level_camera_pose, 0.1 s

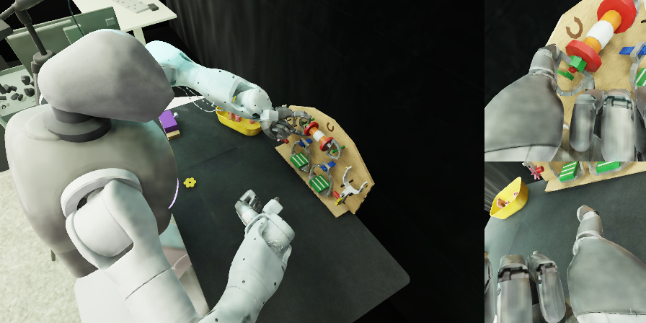R 63 778 493, 39 16 91, 91 -19 -36, 89, tips -63 -46 200, -63 -152 199, -27 -79 96, -7 -82 91, 12 -87 82. L 224 680 713, 93 -7 -35, 4 100 -9, 64, tips -58 59 197, -59 138 198, -26 79 97, -7 82 92, 11 86 82. Camera 926, 0 78 63, 100 0 0
R516694373539516591591481464089t500500500i500500500m500500500r500500500l500500500 L556670428593493465504600491064t500500500i500500500m500500500r500500500l500500500

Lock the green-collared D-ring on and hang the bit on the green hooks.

R516694373539516591591481464091 L557670428593493465504600491021
